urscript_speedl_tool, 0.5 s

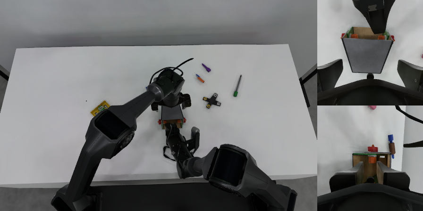R 24 898 265, -28 55 79, -4 -82 57, 23. L 30 849 339, 0 100 0, -99 0 -11, 98. Camera 954, -2 93 38, 100 2 0

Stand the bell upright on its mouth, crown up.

speedl(in_tool([0.000, 0.000, 0.000, 0.00, 0.00, 0.00]), a=5) # right
rq_move(199) # right
speedl(in_tool([0.000, -0.004, 0.031, -0.02, -0.01, 0.02]), a=5) # left
rq_move(0) # left
